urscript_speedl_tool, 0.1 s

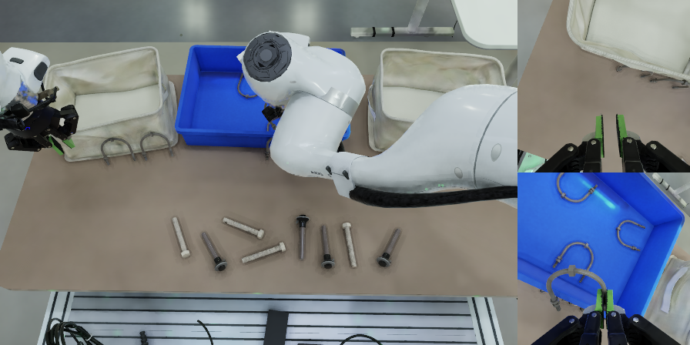R 63 698 566, 16 86 49, 80 -40 44, 5. L -403 665 448, 0 98 20, 88 -9 46, 17. Camera 853, -2 87 49, 100 2 0

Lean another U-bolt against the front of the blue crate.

speedl(in_tool([-0.039, -0.130, -0.026, -0.14, 0.46, 0.61]), a=5) # right
rq_move(255) # right
speedl(in_tool([0.000, 0.000, 0.000, 0.00, 0.00, 0.00]), a=5) # left
rq_move(204) # left
